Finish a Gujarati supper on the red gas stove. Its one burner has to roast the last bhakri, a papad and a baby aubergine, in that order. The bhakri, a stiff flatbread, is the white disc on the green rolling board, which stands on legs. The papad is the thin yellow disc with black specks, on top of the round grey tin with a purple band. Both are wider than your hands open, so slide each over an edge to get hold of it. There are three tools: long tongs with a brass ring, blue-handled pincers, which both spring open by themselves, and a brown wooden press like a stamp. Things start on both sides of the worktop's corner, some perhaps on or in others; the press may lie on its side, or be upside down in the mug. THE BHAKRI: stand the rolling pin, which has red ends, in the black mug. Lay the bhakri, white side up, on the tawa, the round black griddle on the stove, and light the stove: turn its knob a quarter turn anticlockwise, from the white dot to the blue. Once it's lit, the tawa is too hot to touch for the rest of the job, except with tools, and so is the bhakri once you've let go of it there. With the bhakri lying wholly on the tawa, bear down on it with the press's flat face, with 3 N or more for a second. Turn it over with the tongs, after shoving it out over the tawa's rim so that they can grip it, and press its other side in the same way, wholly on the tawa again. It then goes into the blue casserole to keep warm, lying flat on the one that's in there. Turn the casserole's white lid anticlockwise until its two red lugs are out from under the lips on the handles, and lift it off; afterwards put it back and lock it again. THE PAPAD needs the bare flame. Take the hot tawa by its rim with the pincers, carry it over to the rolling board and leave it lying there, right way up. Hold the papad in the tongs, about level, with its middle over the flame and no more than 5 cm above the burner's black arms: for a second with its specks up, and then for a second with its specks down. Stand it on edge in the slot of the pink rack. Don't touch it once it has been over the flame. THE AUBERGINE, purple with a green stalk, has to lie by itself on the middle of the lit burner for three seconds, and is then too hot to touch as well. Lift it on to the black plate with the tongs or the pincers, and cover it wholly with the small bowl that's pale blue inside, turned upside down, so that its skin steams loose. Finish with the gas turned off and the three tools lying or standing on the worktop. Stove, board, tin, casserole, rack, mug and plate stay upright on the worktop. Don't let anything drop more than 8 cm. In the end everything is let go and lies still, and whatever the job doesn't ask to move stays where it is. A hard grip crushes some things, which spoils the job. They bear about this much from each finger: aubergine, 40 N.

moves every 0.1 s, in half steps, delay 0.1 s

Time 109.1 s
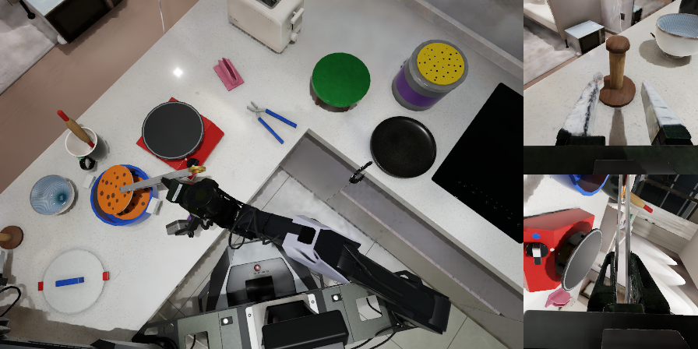C576 R441687298422536550456410496016 L317718256496521598600501503047

R501496508
R503490509
R503486509
R503486509
R503486509
R501488506
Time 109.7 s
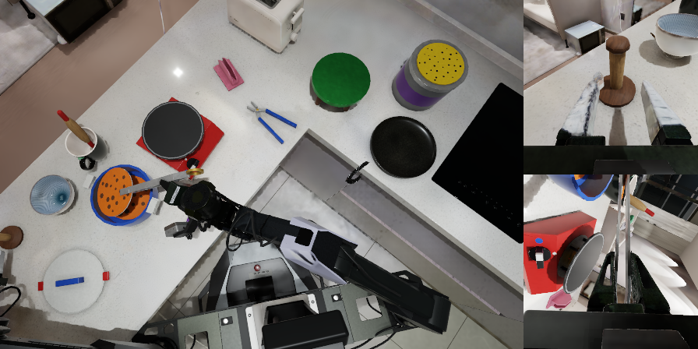C576 R441688298422537550455411496016 L317718256496521598600501503047

R501490506
R501494504
hold
hold
hold
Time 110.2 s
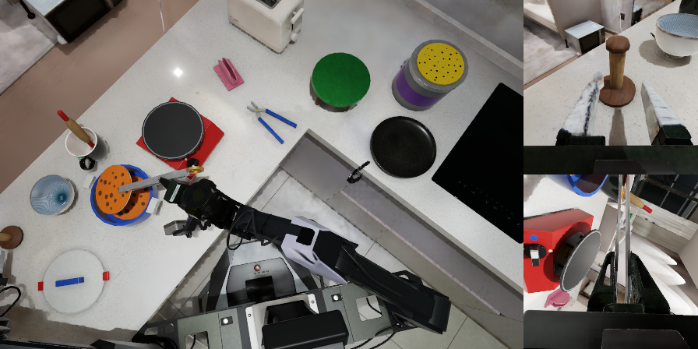C576 R441687299422536551456410496016 L317718256496521598600501503047

hold
R498508498
R498516498
R499534496
R497552493
R497562491
R497566491
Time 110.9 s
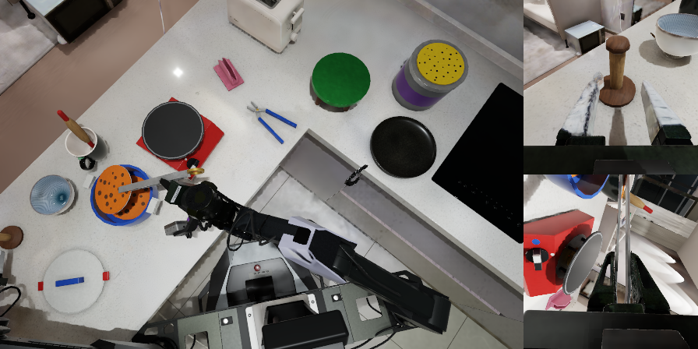C576 R440690298422534552458410496016 L317718256496521598600501503047

R497564491
R497562491
R499552494
R499542494
R501526496
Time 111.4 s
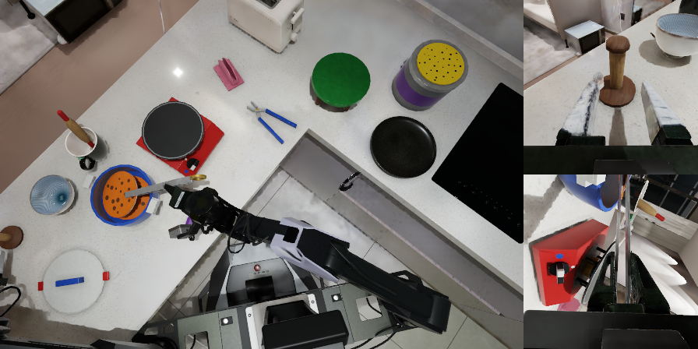C576 R440702297422535551457410496016 L317718256496521598600501503047

R500516498
R500510498500500500514
R500508500
R500510498498500498496
R502512498499500496488
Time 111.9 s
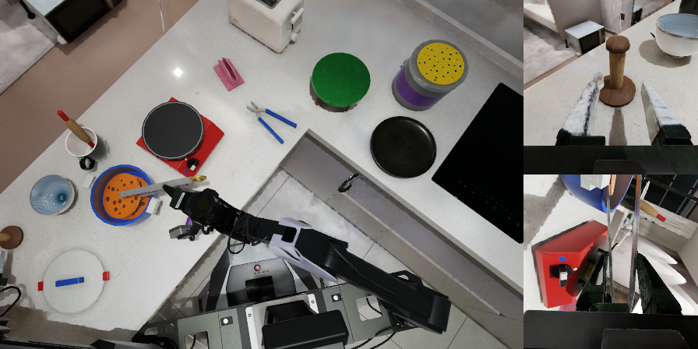C576 R440702297422535552457410496028 L317718256496521598600501503047

R500510498500500498493
R500504498
R500504498
hold
R506496499
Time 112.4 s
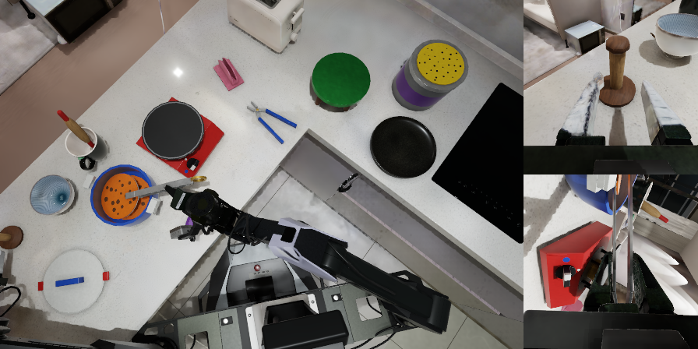C576 R440703297422535552457410496021 L317718256496521598600501503047

R514494500
R530482503
R541468507
R551460510
R555456511
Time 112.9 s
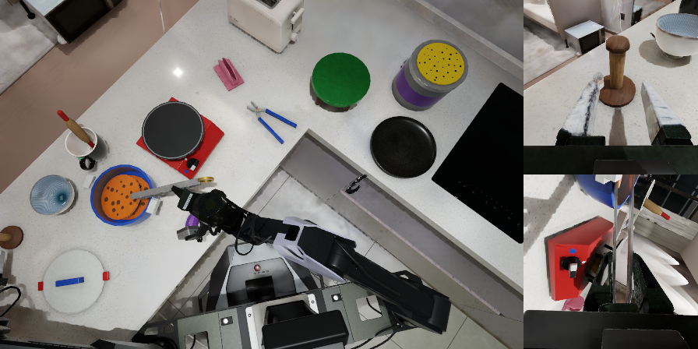C576 R445703297422536551456410496021 L317718256496521598600501503047

R559448512
R561442510
R551442510502500502504
R541446509
R523462506
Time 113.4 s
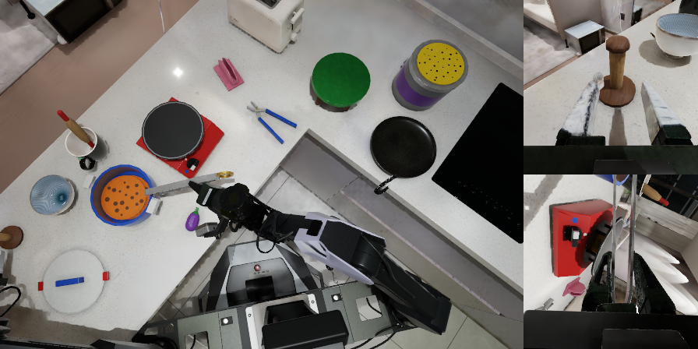C576 R458695298422537551455411496024 L317718256496521598600501503047

R510478502
R502492500
hold
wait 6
R507498507491506505495 L518496491494498499507
R512496516484512510495 L534490479488498498507
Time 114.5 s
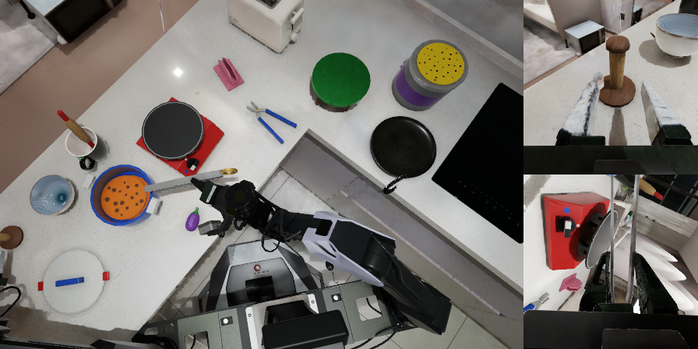C576 R460691299422536552457410497026 L318719256497521598600501503049

R522486536472522522488 L567474460481496495520
R532482550461532530489 L590464444472492495517
R539476559458536532488 L606464436467490492521
R539472559458538532490 L608472435466492494513
R537468561458538534485 L610490433466492494512
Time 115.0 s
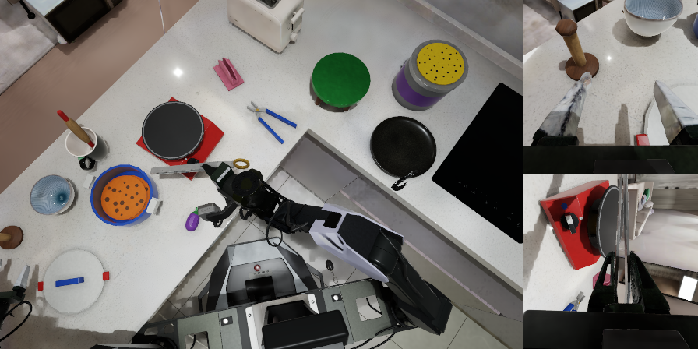C576 R466689308427537558481408535016 L338714245494542590600501506078

R537468561458536534485 L610504433467492492506
R537470561456536533486 L612516435469492493500
R539470561456538533490 L610524437468492495500
R537472561458538532490 L585520451476494496500
R537476561458536532490 L558512467484494497500
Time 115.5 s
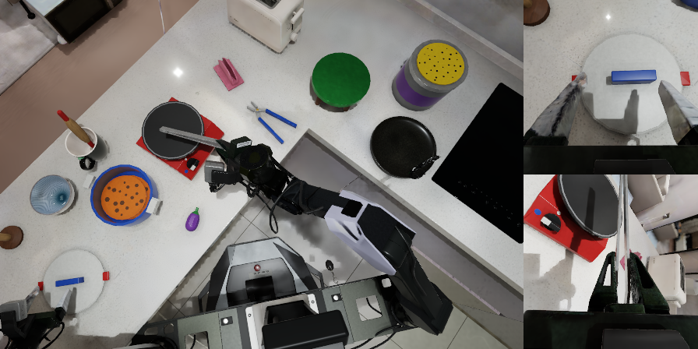C576 R476683323437544564527436571015 L366718228491568573599500512087

R535494557461534530490 L525506484492496499500
R534516554463532526490 L509502495
R529548547466528523490
R525574543466526521490 L496500497
R522606536469524517490 L496500497
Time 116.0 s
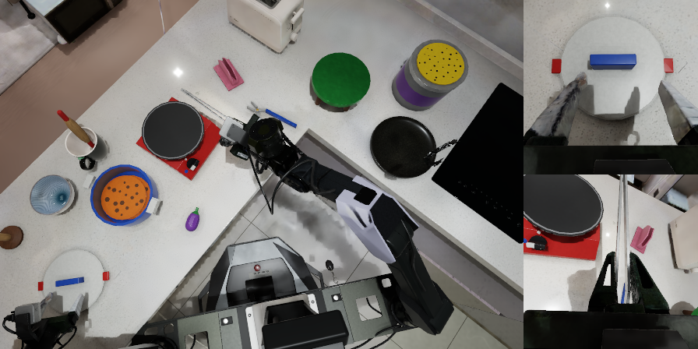C576 R483685333442549565558468575015 L370719226491570571599499514087

R521624534473520516490
R519644530473518514490
R520656528474518512490
R517654521478514509490
R514648514483512505490
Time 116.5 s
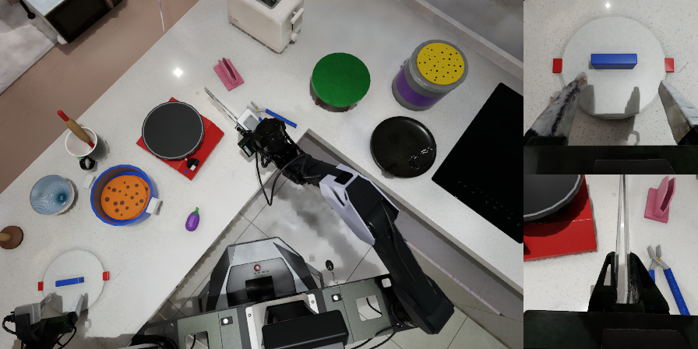C576 R487711341445554564573495568015 L369719226490570571599499514087

R509620506490506500490
R504596499494502499490
R500560498
R498538498
R500518500
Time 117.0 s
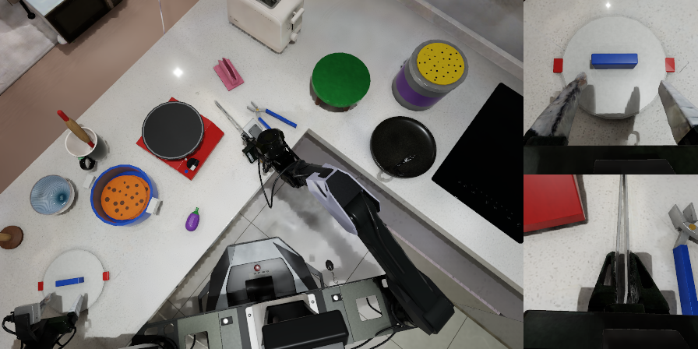C576 R489732342446557562576500565015 L369719226490570571599500514087

R500510500
R500512498498500500538
R500512500498500500538
R500510500498500500527
R500508500500500500507
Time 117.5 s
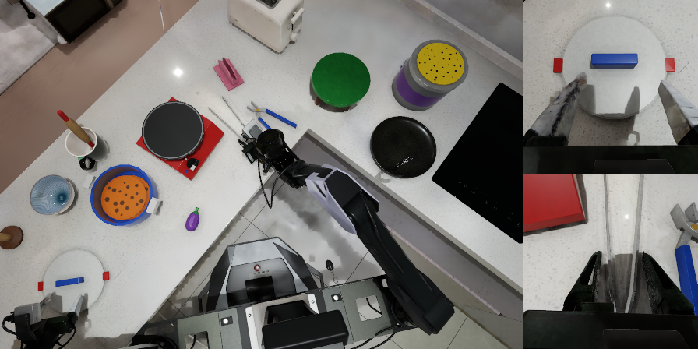C576 R489732343446556563576500565048 L369719226490570571599500514087

R502508498
R502508498
R502506498
hold
hold
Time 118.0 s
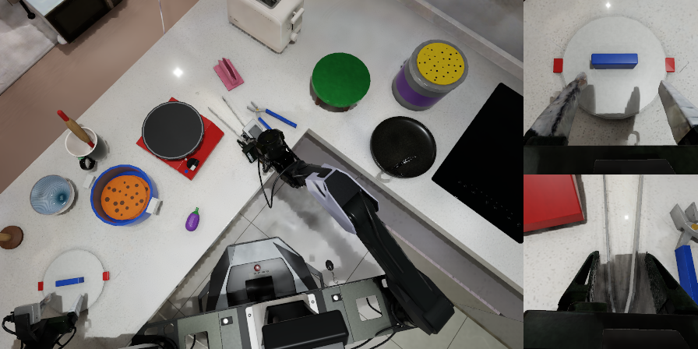C576 R489733343446556563576500565051 L369719226490570571599500514087

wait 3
R500488498498500498500 L498510510
R502480498 L495520519
R500450498 L496536536
R498422502 L499548544
R495420503 L501544541
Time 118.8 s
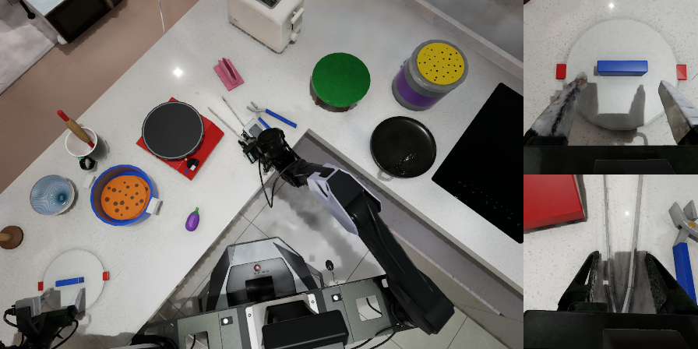C576 R490730342447559561576500565051 L366723230488570570599501515087

R493432503 L505536533
R496460501 L505522521
R496480499 L506514515
R496494497 L503508507500500500460
R496496497 L504504503500500500460
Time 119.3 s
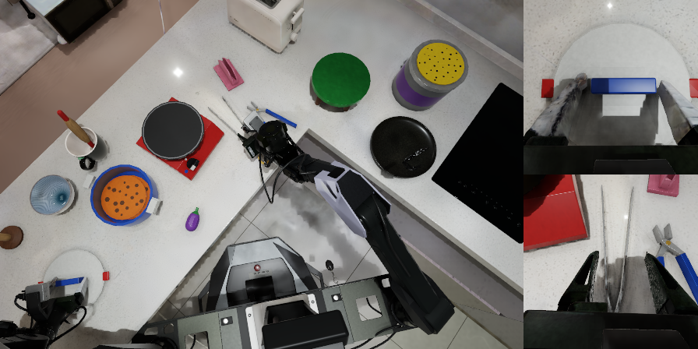C576 R490720343447557562576500565051 L366729236489570571599501514080

R496498497 L506504501500500498465
R496498497 L504502503500500498475
R496496497 L504502503500500498475
R496496497 L504502501500500498475
hold
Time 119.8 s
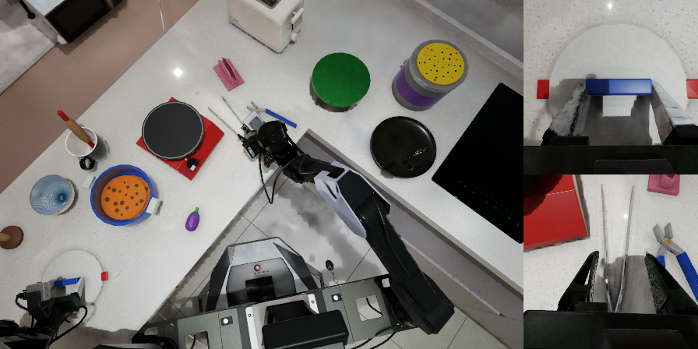C576 R490721343447558562576500565051 L366729236489570571599501514064

hold
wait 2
R513502504500498500500 L502486500
R527506509500494500500 L502470500
R563512521500488500513 L509442510
R599516537500486500513 L507416519501500506490
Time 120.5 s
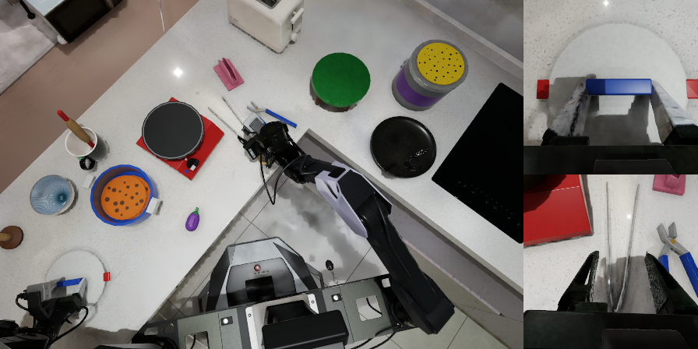C576 R491721342443557559572501569054 L369727236492571570599496515064

R622518548500488498516 L528412549502502511490
R622514548502488498510 L555422572502504511490
R593510536502492500508 L581432586503508509490
R567508525500496500500 L585436587503508507490
R534504514 L586442591505508509490
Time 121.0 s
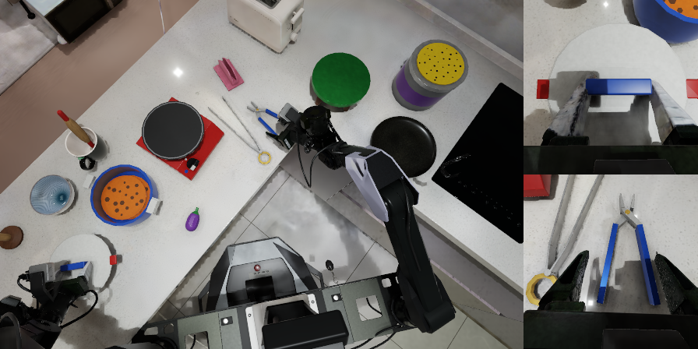C576 R514725350436557551563500578075 L384711251491573568598496517064

R513500506 L588450594507508509490
R506500501 L593460599507510507490
R504500501 L597470599505510505490
L597476601505510505490
L596478603508510503490
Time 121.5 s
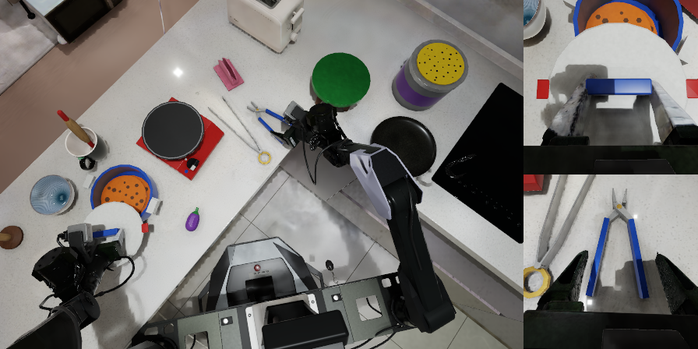C576 R515725350436558551563500578075 L403706270490573567599498516064

L574482581508510503490
L551486557508508503490
L521486530506502501490
L507484517506502501490
L498482512506500501490
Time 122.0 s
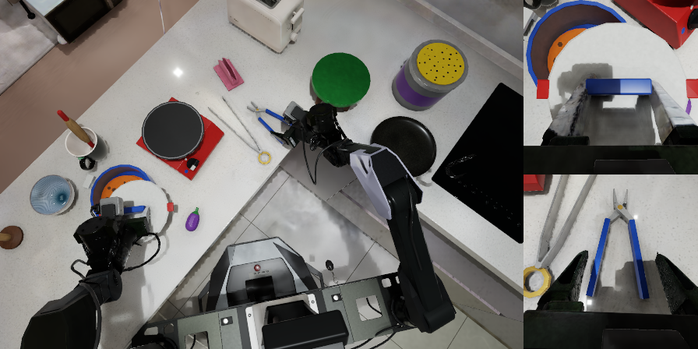C576 R515725350436558551562500578075 L417705282492573568599499512064

L496484510506500501490
L496484510506500501490
L494484509506500503490
L497486508506500503490
L497490506
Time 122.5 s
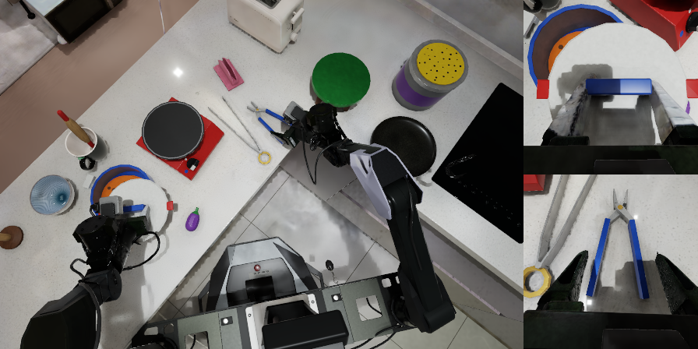C576 R515725350436558551562500578075 L417704283492571570599499512064

L500494502
L498498500
hold
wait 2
L493502507498500498490
L484504514499500496490
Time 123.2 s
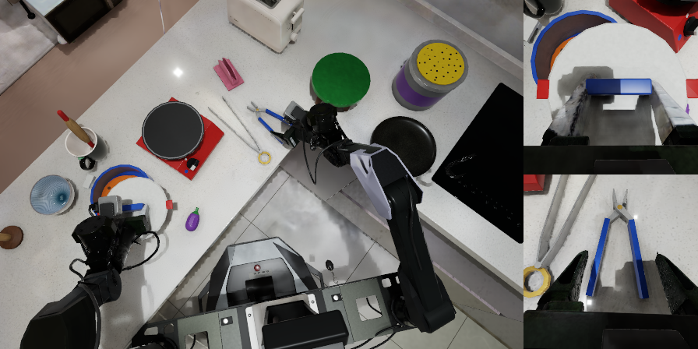C576 R515725350436558551562500578075 L416703284492571570599499512064

L461512528497498491490
L445518538494496487490
L441522541492494487490
L443524537494496489490
L462526524497498493490
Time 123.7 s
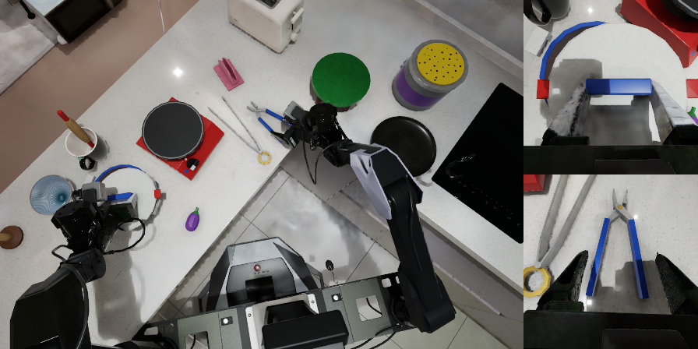C576 R515725350436558551562500578075 L407706292498573568599491513064

L474530510
L485528504
L485522504
L489518502500498502490
L494514501501498506490
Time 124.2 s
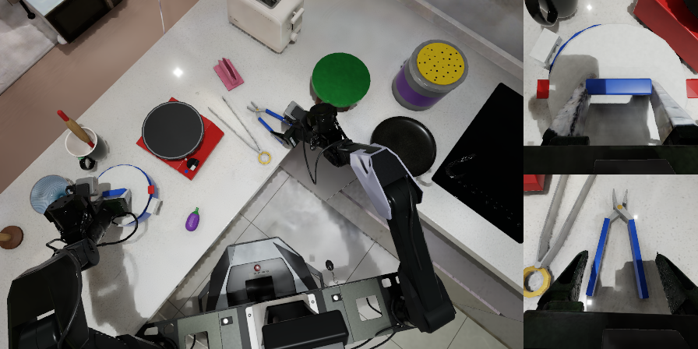C576 R515725350436558551562500578075 L402711295498574568599490514064

L501518496502500511490
L505522495504500515490
L505522495500500510490
L505520493499500506490
L503512494
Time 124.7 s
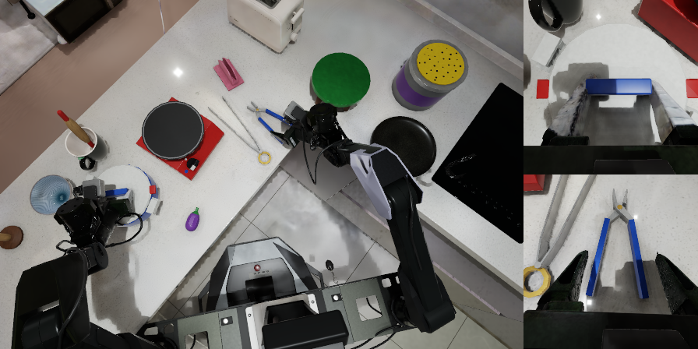C576 R515725350436558551562500578075 L401713295491570571599499513064

L501508494
L501510494
L499508494
L501508496
L501506496
L501504496
L501504496
L500504498
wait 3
L500502498498506500490
L502502498498512500490
L502502500500528500490
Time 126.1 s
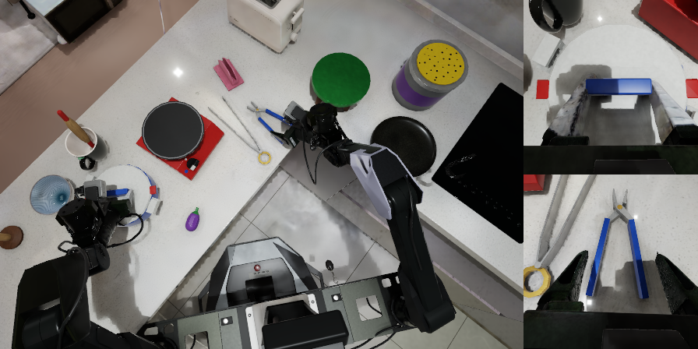C576 R515725350436558551562500578075 L401713295492570571599500511064

L502502500500538500490
L498502498498540500490
L498502498498542500490
L498504500498542500490
L498504500498540500490
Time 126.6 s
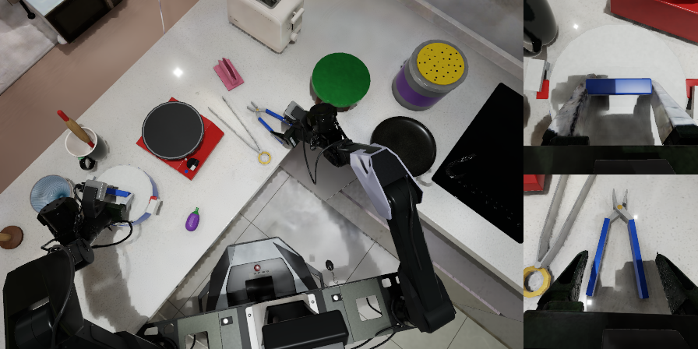C576 R515725350436558551562500578075 L403713295519570569596501472064

L498504500498530500490
L498504500498520500490
L498502500500510500490
hold
L500502500500502500525
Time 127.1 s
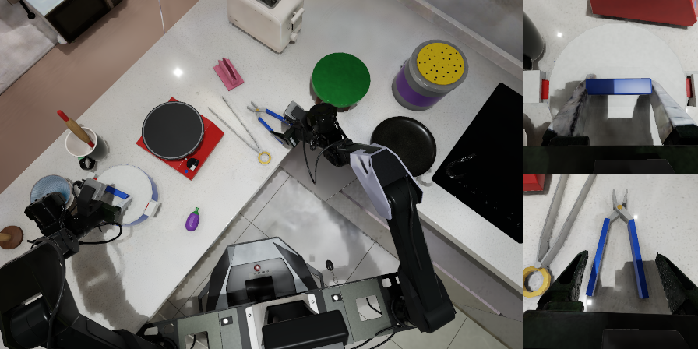C576 R515725350436558551562500578075 L402713295529570565591501459064

L500502500500502500525
L500500500500502500519
hold
hold
hold
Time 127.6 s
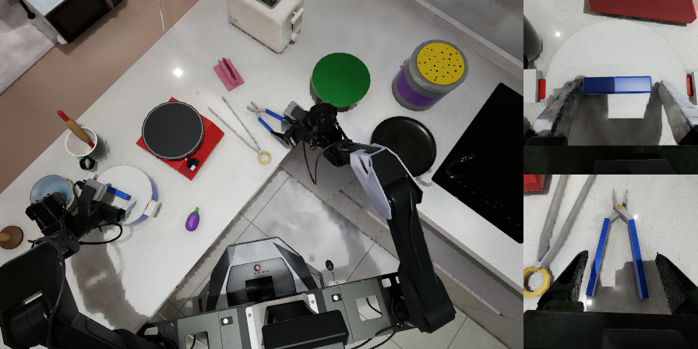C576 R515725350436558551562500578075 L403714294530571564591500458087

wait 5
R491510507 L497492493
R482518513 L494484487
R470534521 L486466473
R464550522 L482452463
R463550516 L481456470
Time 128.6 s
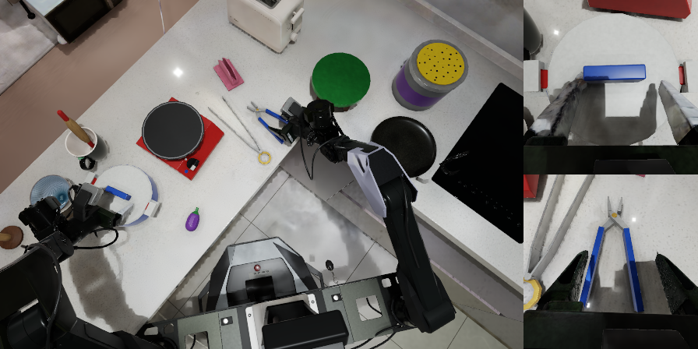C576 R513726355436556552563499578075 L401711290531572563590499457087

R466546511 L485466481
R477536506 L495482493
R483526503 L498494498
R490518498498500500460
R493512495498500500460
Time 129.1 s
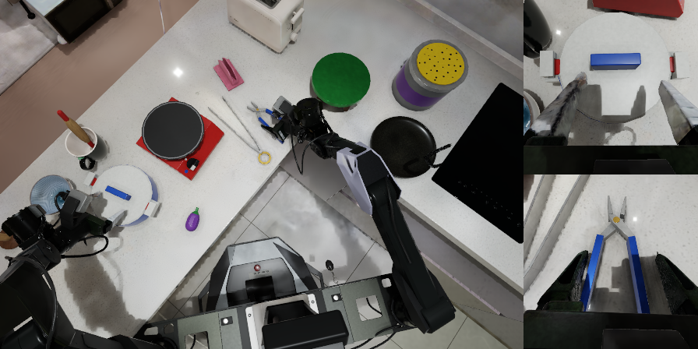C576 R508733358436557551562500578061 L399706286530571564591500458087

R495508495498500500460
R495508495498500500463
R497508495498500498473
R497508495498500498478
R497508495498500500478
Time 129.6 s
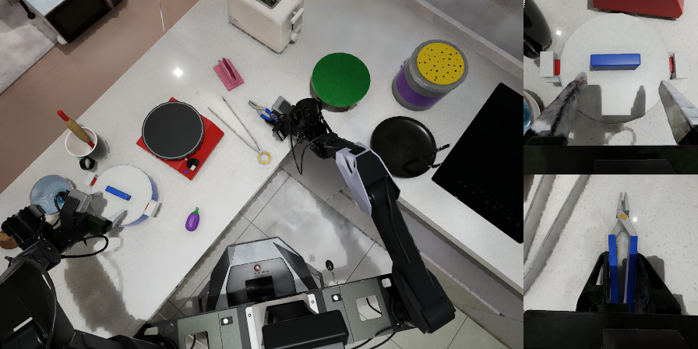C576 R508732358436557552562500578029 L399706286530571564591500458087

R497508495498500500478
R497506495
R497504495
R499506496
R498504498
R498504498
R498504498
R498504498
R500504498
R500504498
R500504498
R500504498
R500504498
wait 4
R498486500
R498468502502500502490
R494436497497500506490
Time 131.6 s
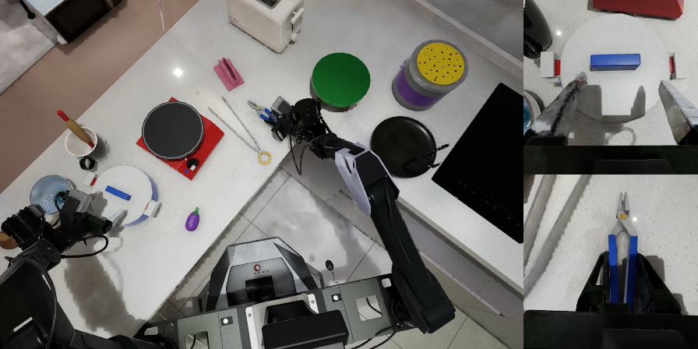C576 R507732358436557552563500578029 L399706286530571564591500458087

R493406495495500507490
R479394478482498521490
R463384468472498536490
R459390457465498543490
R456398450460498544490
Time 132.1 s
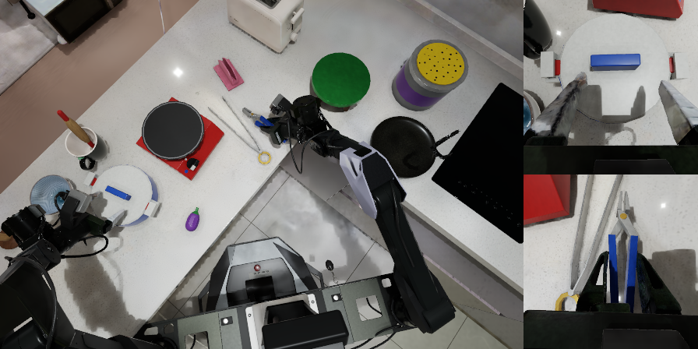C576 R502724348427559534560530574029 L399706286530571564591500458087

R456410446460498544490
R454418446460498544490
R457430444460498546490
R457438444460496546490
R459450441458496544490
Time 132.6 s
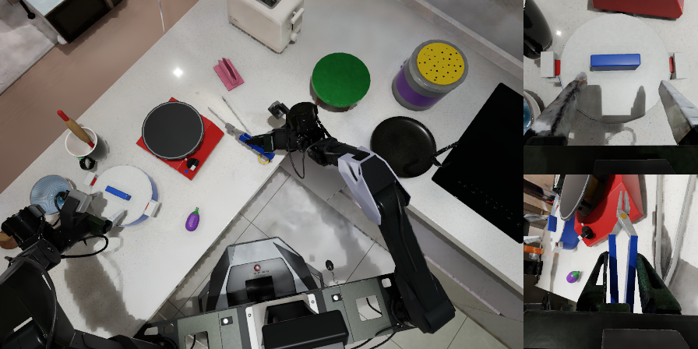C576 R490713328407536508536583542029 L399706286530571564591500458087

R457460440458498544490
R457472438460496544490
R458478436460496544490
R469488452472496534490
R479492466486496522490
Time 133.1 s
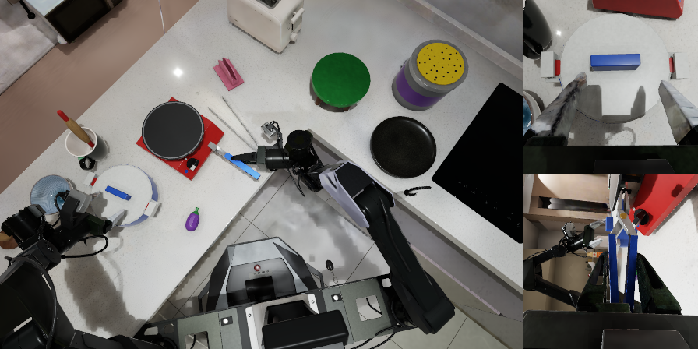C576 R480710312400504497504600502029 L399706286530571564591500458087

R493484491496500513527
R499472506507502509527
R502466512509502508519
R502462514509502508500
R502462514511502508500
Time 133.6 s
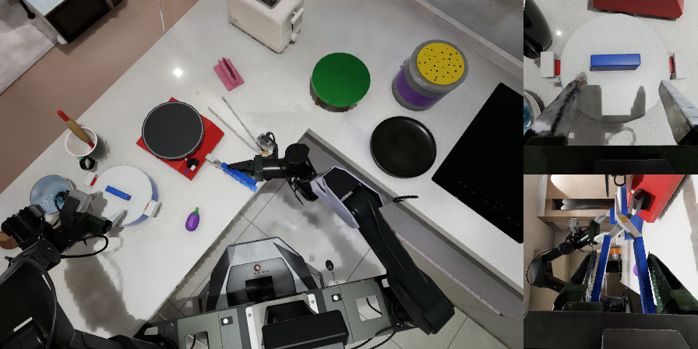C576 R478713309400502496502600495056 L399706286530571564591500458087

R502462514511502506500
R502468512507502505500
R503476509505502505500
R501488504
hold
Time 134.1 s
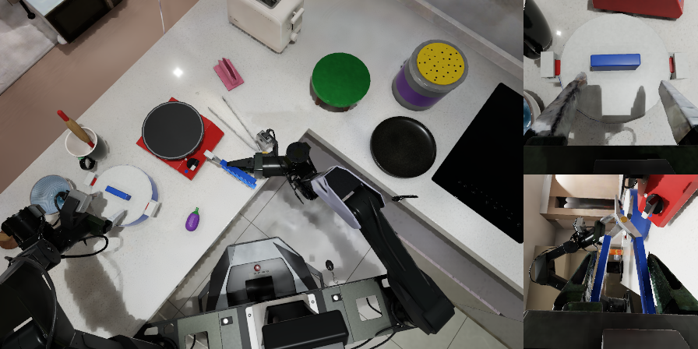C576 R478709310400498496498600500056 L399706286530571564591500458087

hold
hold
R485502516
R469504529
R460506532
R459512528
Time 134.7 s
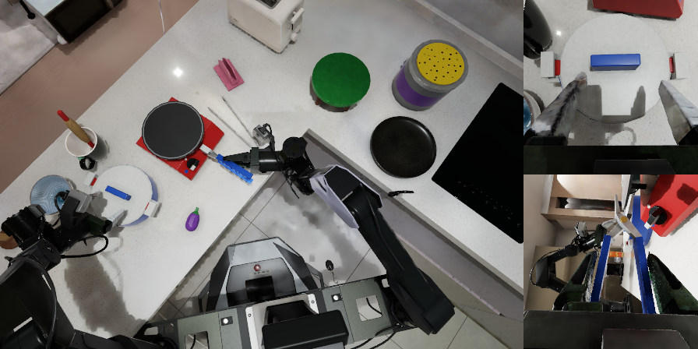C576 R475707315400498497498600501056 L399706286530571564591500458087

R467516517
R473514506
R484512499
R492510497
R497508495498498500460
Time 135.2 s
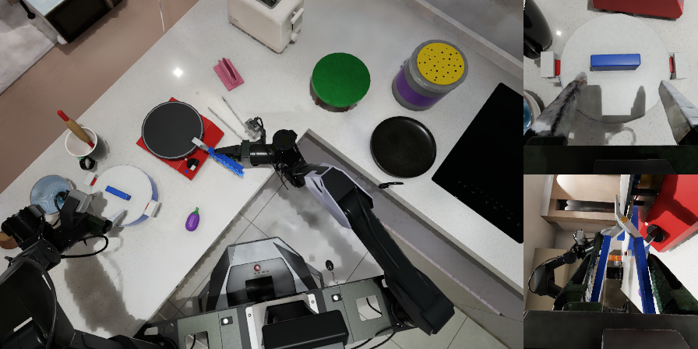C576 R470708319400498497498600501056 L399706286530571564591500458087

R497506495498498500460
R497504495498500498460
R497502495500500500470
R497500495500498500470
R499500496500498500470
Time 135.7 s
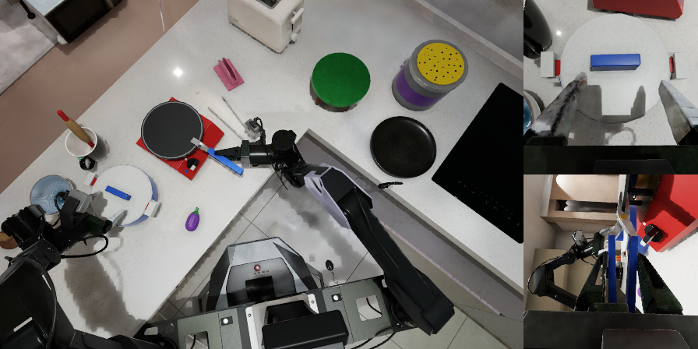C576 R469709319400498497498600500031 L399706286530571564591500458087

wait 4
R498492498
R498482498
R500462500502502500490
R502444500
R513438510504516503490
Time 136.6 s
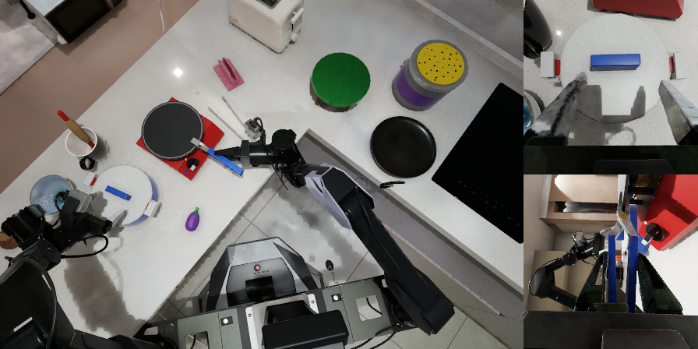C576 R470708318400500498500600498031 L399706286530571564591500458087

R525438522505528505490
R541448533507542505490
R552456541507550505490
R558464540505554505490
R558466540507554505490
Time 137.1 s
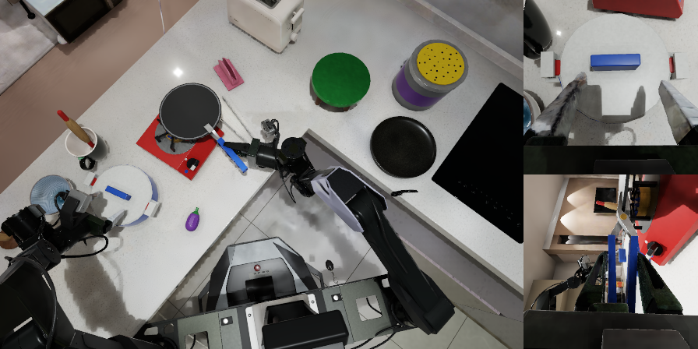C576 R477703324404502529501600498031 L399706286530571564591500458087

R555466537508554503490
R553468535505552505490
R553468533507552505490
R553468535507552505490
R553472535506552503490
